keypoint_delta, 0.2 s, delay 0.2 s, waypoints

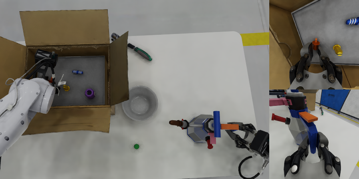R 331 874 86, -83 10 55, 54 -6 84, 17. L -310 856 234, -15 91 39, 95 23 -18, 14. Camera 970, 0 97 25, 100 0 0

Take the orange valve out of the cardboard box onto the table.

R499500499509499516491501487 L499442453509491517535501511
